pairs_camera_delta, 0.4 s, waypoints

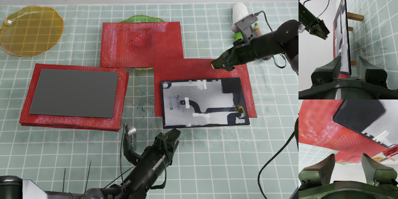R 214 -120 801, -53 10 84, -70 49 -51, 56. L 67 101 716, 56 -54 63, -3 75 67, 31. Camera 813, -2 -45 -89

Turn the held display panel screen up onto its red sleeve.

R: position x=-1 y=+0 z=+0 rotation rx=+0.3 ry=+0.2 rz=-0.3 grip=+1 | L: position x=-5 y=-3 z=+15 rotation rx=+2.6 ry=+1.8 rz=-3.5 grip=-1
